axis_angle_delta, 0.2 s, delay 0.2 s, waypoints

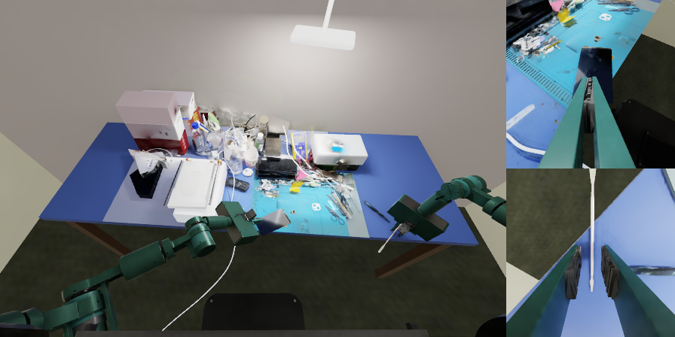R 394 -568 26, 0 1 -100, 76 66 1, 23. L 420 -19 68, 36 -61 -71, -86 -51 1, 0. Base. Camera 59 -1 857, 62 0 -79, 0 -100 0

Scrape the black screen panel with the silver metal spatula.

right position: 0.1 0.0 -0.2; rotation: -0.34 -0.07 0.94 0.1; gripper: 2.2
left position: 0.0 -0.1 -0.2; rotation: 0.16 -0.29 0.94 0.9
base: 0.0 0.0 0.0
